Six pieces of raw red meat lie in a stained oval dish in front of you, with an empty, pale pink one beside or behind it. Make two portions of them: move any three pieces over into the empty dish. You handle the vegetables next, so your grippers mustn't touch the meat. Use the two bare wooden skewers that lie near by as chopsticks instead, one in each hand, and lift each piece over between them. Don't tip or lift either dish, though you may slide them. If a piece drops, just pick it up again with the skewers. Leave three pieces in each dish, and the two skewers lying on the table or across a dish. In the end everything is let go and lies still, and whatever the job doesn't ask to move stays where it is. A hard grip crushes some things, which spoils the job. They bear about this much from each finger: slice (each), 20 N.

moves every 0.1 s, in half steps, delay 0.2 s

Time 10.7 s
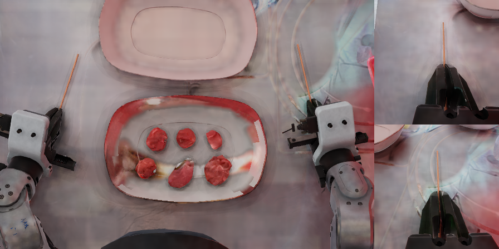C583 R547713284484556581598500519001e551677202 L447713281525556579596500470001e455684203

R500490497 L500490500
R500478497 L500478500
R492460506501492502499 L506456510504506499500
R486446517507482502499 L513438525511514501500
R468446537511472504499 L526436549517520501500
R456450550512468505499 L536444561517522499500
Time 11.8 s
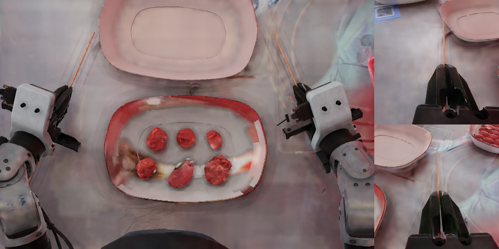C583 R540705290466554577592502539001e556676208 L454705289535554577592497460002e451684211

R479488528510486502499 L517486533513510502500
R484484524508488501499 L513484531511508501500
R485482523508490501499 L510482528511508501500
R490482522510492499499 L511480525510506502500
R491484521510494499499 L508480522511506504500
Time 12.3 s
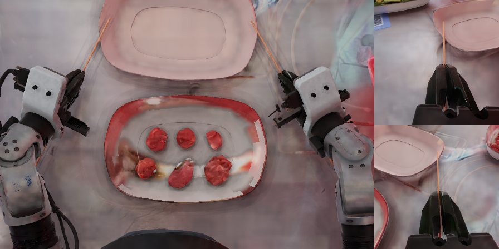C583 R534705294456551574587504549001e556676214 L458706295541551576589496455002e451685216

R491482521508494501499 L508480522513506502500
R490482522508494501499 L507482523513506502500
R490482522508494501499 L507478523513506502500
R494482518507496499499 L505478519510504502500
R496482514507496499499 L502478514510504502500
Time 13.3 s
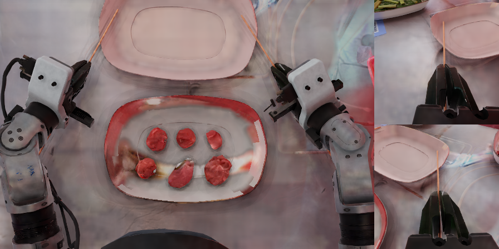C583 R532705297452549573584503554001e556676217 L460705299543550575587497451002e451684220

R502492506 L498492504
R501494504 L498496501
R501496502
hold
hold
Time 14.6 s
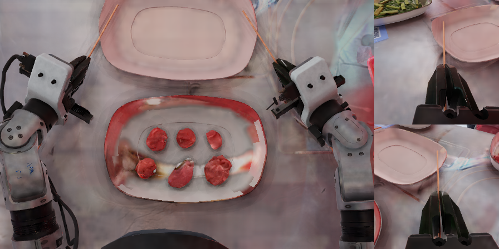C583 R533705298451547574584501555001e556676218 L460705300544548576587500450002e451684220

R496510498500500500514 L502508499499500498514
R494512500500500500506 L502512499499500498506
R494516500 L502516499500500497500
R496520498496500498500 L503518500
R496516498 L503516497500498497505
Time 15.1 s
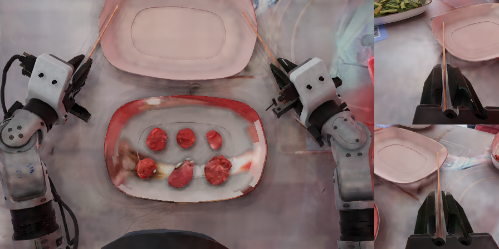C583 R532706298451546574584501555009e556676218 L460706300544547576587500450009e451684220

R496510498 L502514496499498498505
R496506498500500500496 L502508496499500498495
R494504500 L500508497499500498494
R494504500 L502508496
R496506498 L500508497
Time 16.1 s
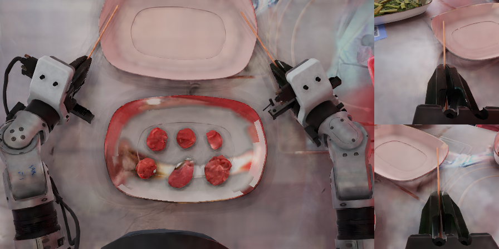C583 R532707298452547574584500555002e556676218 L460707300544546577587500451002e451684220

R491476461495472478499 L500474466484522519499
R484482450492468475499 L502474462481524518499
R484482450492466472499 L502472462480526520499
R482484450492466472499 L503472463480526520499
R481484453491468474499 L504472465481526521499
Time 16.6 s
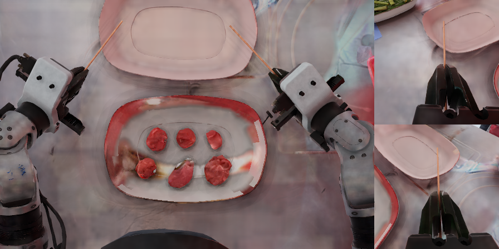C583 R530701292447556564572491568002e561672218 L460702294548558565580501440002e445682221

R480482457492468472499 L504474465481524521499
R475478461494466474499 L506474466481524518499
R475476461495466473499 L505474469481524518499
R475478461494468471499 L507474471483524520499
R472478461494468471499 L511476470480524520499
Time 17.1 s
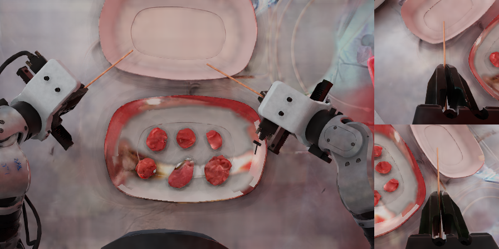C583 R525697283445570545549483586002e567666221 L461697286550574545566501425002e435675226

R471480462492468472499 L511478470480524520499
R472482464491468471499 L511480470480524520499
R469486463491470471499 L514482470480524520499
R469490460493470470499 L512482471480524520499
R468492462493470470499 L514486473480522520499e491436545
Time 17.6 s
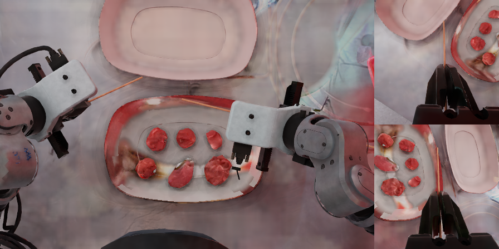C583 R518692276449581530522479595002e569660231 L463692280545585526552499414002e429666233

R468494465492472472499 L512490474480522520499e495440541
R481500474493484480499 L510496478483514511499
R486506480494488484499 L507502486486510512499
R486506486497488484499 L503502495491508511499
R481500490498486486499 L504498499493510511499
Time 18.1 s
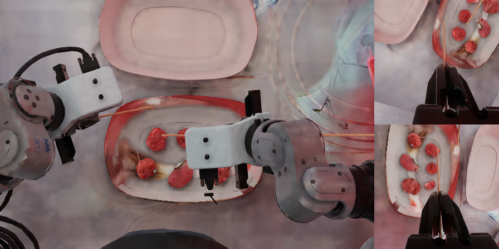C583 R509689267462591514493482598002e563652246 L467689274536593504535491407002e427654243

R486502493497490487499 L503500497494508508499
R493502498498496491499 L503498503497504505499e500474513
R494504500499498493499 L504498505498502504499e502474512
R494502502500498494499 L503498503497502503499
R491502502500496494499 L502498506497504503499
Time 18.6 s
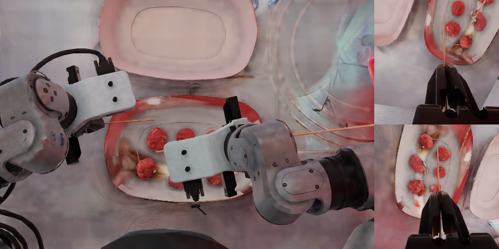C583 R506689264469595509481485597002e557650252 L468690272530595496529487405002e429651247

R493502504500496494499 L502498509500504503499
R490502503500496494499 L503496510501504504499
R494500505 L504496507
R497498505 L502492512
R499498508 L500492513
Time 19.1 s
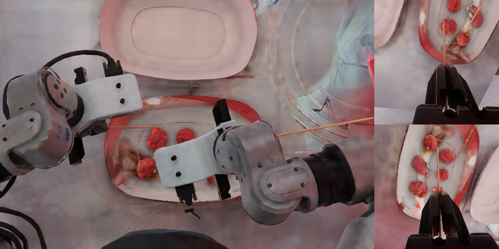C583 R504691263473596506475487596002e554649255 L469691271526596490525484404002e430648249

R499496508 L499492514
R498496510 L500490516506498498499
R498494510 L500492513
R499494508 L501494510
R498496507 L500496506
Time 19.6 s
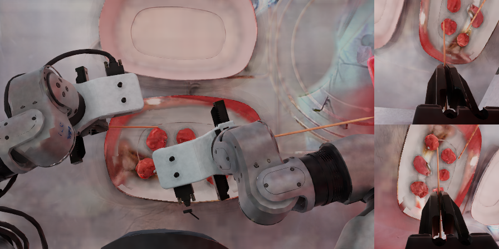C583 R504691263474596506475487596002e553649255 L469691271526596490525484404002e430648249

R498496504
R500498503
hold
hold
hold
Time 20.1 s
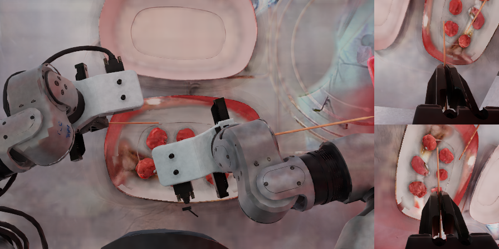C583 R503691263473596507476486596002e553648255 L470690272526596492525485404002e430646249

hold
Le496470501
Le491440502
L502504487493500498499e493422501
L506510485492500499499e499422498
L502508490494496500499e506418498
L497506497499494498499e512414495
L491504502500488497499e515416493
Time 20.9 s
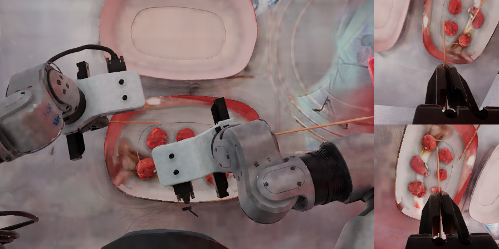C583 R503690263473596507476486596002e553648255 L470690272525596492522486403002e429636250

L492502506502486496499
L491502508502486499499
L494492515506490498499
L498484520509494498499
L500486516507496499499
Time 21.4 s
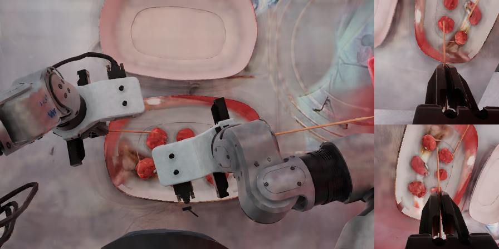C583 R503690263473596507476486596002e553648255 L469692270525596488523482404002e431625250

L496490511506498500499
L492494506
L495498504
L496498501
hold
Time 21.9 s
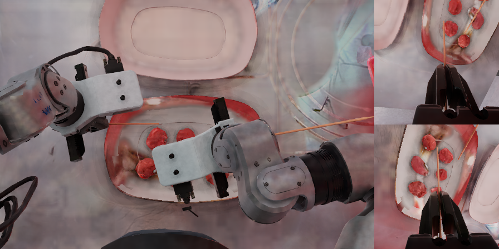C583 R503690263473596507476486596002e553648255 L469691272527596491525485404002e432623249

hold
hold
Re502470509
Re504440515
R499502490493498498499e504420515
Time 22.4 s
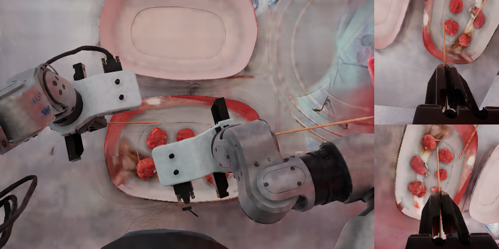C583 R503690263473596507476486596002e553648255 L469690272526596492525485404002e432623249

R498506486492498499499e499420508
R499502493e497414505
R498494507e491406502
R496492511503508503499e483404499
R499494511503510503499e476408494
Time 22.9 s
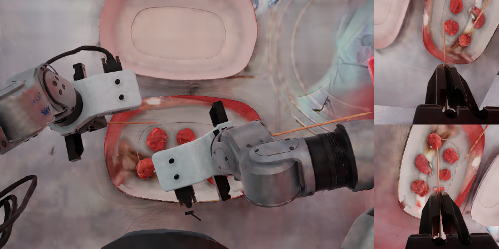C583 R504691262475597505472488595002e553635258 L469690272526596492525485404002e432623249

R502496509501512504499
R502494514504512505499
R499492514504508505499
R499490517507504502499
R499492511
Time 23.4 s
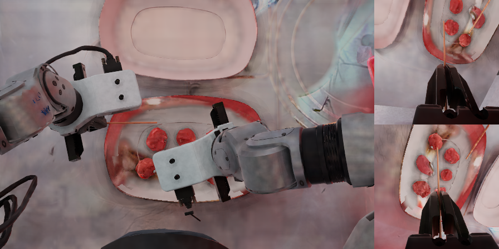C583 R504692262475597504474489596002e551622258 L469690272526596492525485404002e432623249

R499494508
R500496503
R500498503
hold
hold
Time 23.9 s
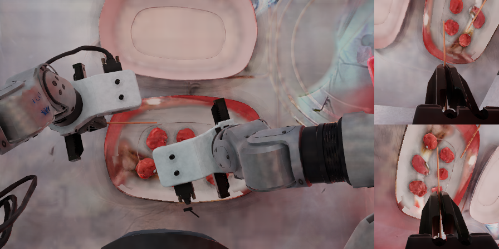C583 R504691263474596507475487596002e550620257 L469690272526596492525485404002e432622249

R494494500504502492499 L507498502499502508499
R489490496507506484499 L513496502500504516499
R488490495510508478499 L518494503500506518499
R489490496510510478499 L514492504501502520499
R494502500507508486499 L508504504500500513499
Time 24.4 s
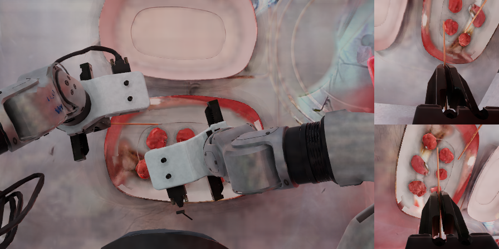C583 R502690263480597510475485596002e546619258 L470690272520598491523487404002e434622251

R498514501503506495499 L504514502
R503524503 L501526502
R504534499 L503532500
R504532499 L503530500
R500528500 L501524502
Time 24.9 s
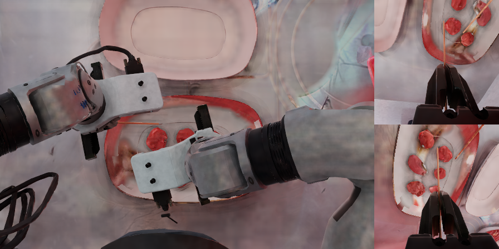C583 R501691263487598516477482595002e538619260 L471691273513599492523489403002e439622255

R500518500 L501514502
R502510499 L501506502
R501506502 L500504497
R503506503 L501504492
R502504506 L501504489
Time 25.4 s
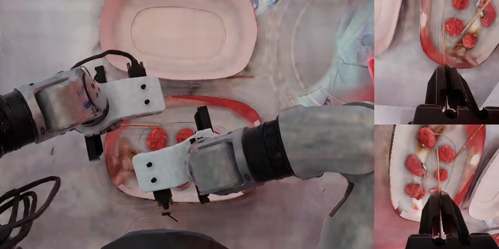C583 R501695263488598516477482596002e537622261 L472695272513599491523488403002e439624256

R501504507 L500502484
R502504506 L500502487
R501502504 L501502489
R503496503 L502498493
R501490502 L500492494
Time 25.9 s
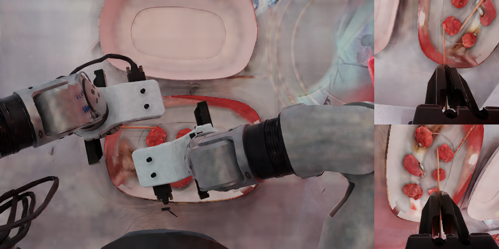C583 R501695265488598515477482596002e538622261 L472696271513599493523490403002e438624255

R501474502 L500476497
R500462500 L502464496
R500472497 L502474493
R499488496 L501490492
R500496497 L501500492
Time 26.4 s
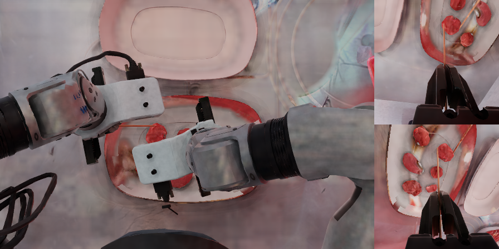C583 R501691266488598515477482596002e539619260 L472692271513599493523491403002e438622254

R500498500 L502500496
L502500496
L502500496
L502500496
hold
hold
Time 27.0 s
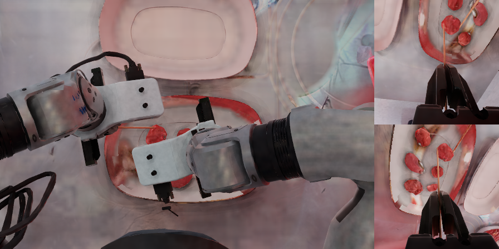C583 R501690265488598515477483596002e539618260 L472691271513599492523489403002e438621254

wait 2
R500494503 L500494500
R498488504 L500486503
R497480515 L498480513
R498476525 L497476521503498500499
R498476544503498500499 L494478539
R495478554 L492480549504496502499
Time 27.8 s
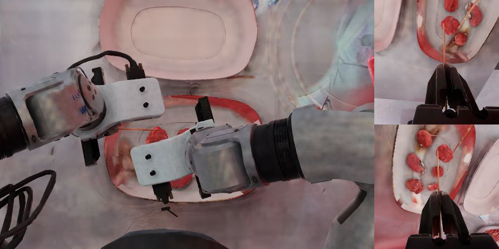C583 R501688265488598513477484596002e539617259 L472688271514599491523488403002e438620254

R494486565506496500499 L491486560504496502499
R497490571506496500499 L490490566506494500499
R498494572507496499499 L490494569506494500499
R498496572507496499499 L489498567506494500499
R498498572507496499499 L487500568507496502499
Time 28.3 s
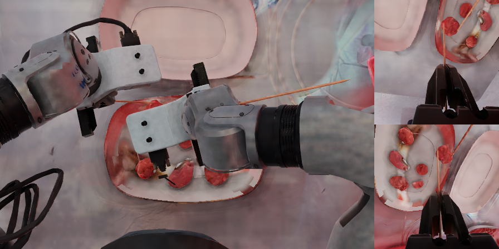C583 R500685276487598513474484595002e539615259 L471685281514599492526489404002e441619255

R499498574506498500499 L487500568507496502499
R501504572504498499499 L486502570505494503499
R502508571504498499499 L486504570505494503499
R503516568 L484510568507494502499
R503524566503498500499 L481516568510494502499
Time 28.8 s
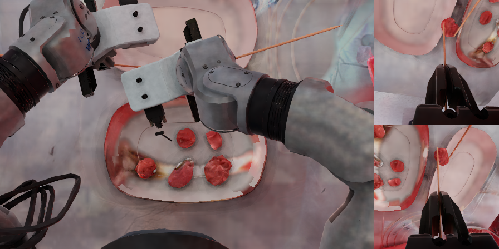C583 R498684290486598516471480594002e536618260 L471686293514599493528489404002e448622260

R505536559 L482526562508494504499
R507542555504498499499 L484532558508496504499
R507542536 L485534544508496504499
R511540525 L480530532508496504499
R513526512 L481516521507496505499
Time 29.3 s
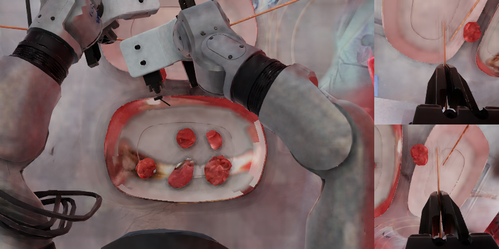C583 R496691302484597517469479593002e531626262 L471693304515599494530490405002e456631264

R511516507 L486504517507498505499
R510506497 L486494520507498505499
R512506490 L484494521504500505499
R510498487 L484484521504500505499
R506486492 L480474522505498506499
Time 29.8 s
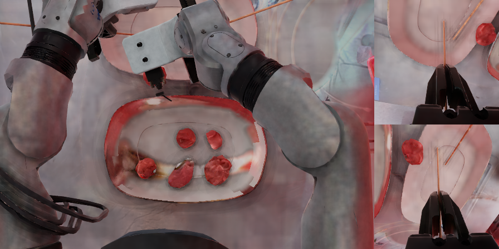C583 R497695303484597519469477592002e530629262 L470696307516599496531491405002e459636265

R505468496 L480460517505498506499
R503456497 L483452514505498506499e497474500
R509454477496498495499 L490454482501494502499
R518456456491496492499 L500462450496490495499
R517470455491496492499 L511482441492494494499
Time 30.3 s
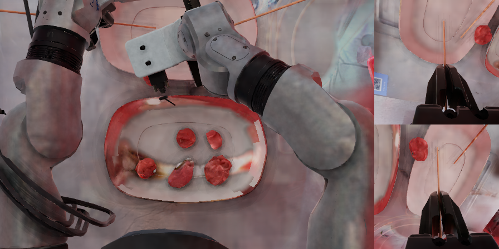C583 R498691301485597519469478592002e532625262 L470691309516599496531491405002e463637265

R520478449489496491499 L521498432491496492499
R522482442489496491499 L520494434495492491499
R522484445489498491499 L517490436495490491499
R525492442489498491499 L521496432492492491499
R527498438490496488499 L522502429494492490499
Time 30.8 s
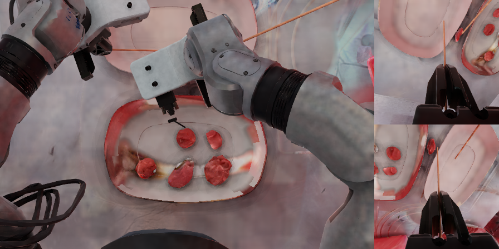C583 R501683292490599513465484592002e537617260 L471686297522597494537486408002e449625261

R525500442491496489499 L520502436494492490499
R523508447491496489499 L521508441497492490499
R523512452492498491499 L519516445495492491499
R521514459494498492499 L514518449495492491499
R518512466495498494499 L513514460496496493499
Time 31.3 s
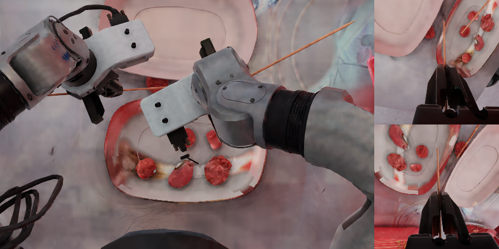C583 R506682279497600505461494592002e540612257 L475687282531595490542477412002e440623256

R513508478496500495499 L509508474499496496499
R511508483496500495499 L507508481499496496499
R511508485 L506508485
R511508485496500495499 L504510486499496496499
R510508487 L505508488
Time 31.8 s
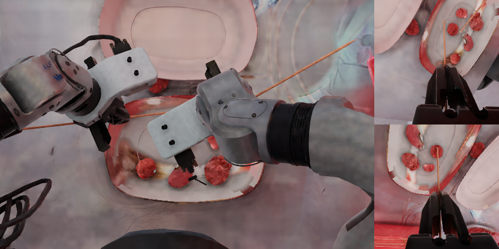C583 R509684273500600502459499591002e541612257 L477689273535593487544472415002e436625253

R508508491 L504506492
R508508488 L504506492502498496499
R508508488497500497499 L504506492e488514495
R508508488 L504506492
R506506492 L502502496502498499499
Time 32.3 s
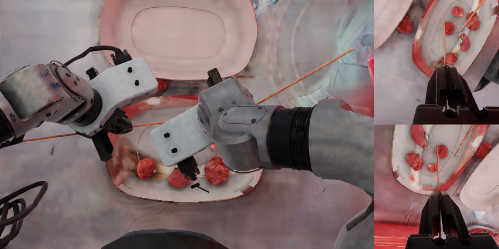C583 R510685271501600501459500591002e541612257 L478691271537592487544470415002e434626253

R506506495
R505506496
R506504498
R506504498 L498502504
R505504496
